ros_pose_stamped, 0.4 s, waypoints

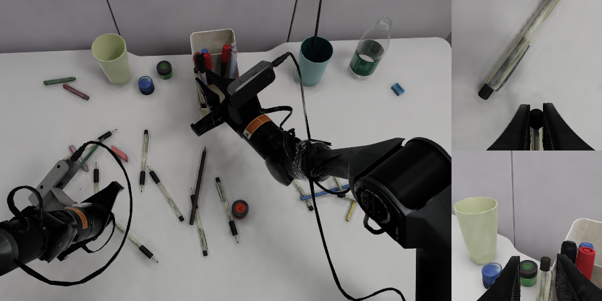R 447 19 161, 79 61 -10, 61 -79 3, 21. L 225 221 46, 34 -13 -93, 67 -67 33, 8. Camera 18 0 838, 39 -2 -92, -4 -100 0
right_pose: {position: {x: 0.4475, y: 0.0187, z: 0.1606}, orientation: {x: -0.699, y: -0.249, z: -0.637, w: 0.207}}
right_gripper: {position: 0.0206}
left_pose: {position: {x: 0.2253, y: 0.2206, z: 0.0459}, orientation: {x: 0.904, y: 0.387, z: 0.131, w: 0.128}}
left_gripper: {position: 0.0080}

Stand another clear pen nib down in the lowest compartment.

right_pose: {position: {x: 0.4081, y: -0.0603, z: 0.1850}, orientation: {x: -0.733, y: -0.235, z: -0.617, w: 0.167}}
right_gripper: {position: 0.0214}
left_pose: {position: {x: 0.2268, y: 0.2185, z: 0.0794}, orientation: {x: 0.876, y: 0.334, z: 0.253, w: 0.239}}
left_gripper: {position: 0.0000}
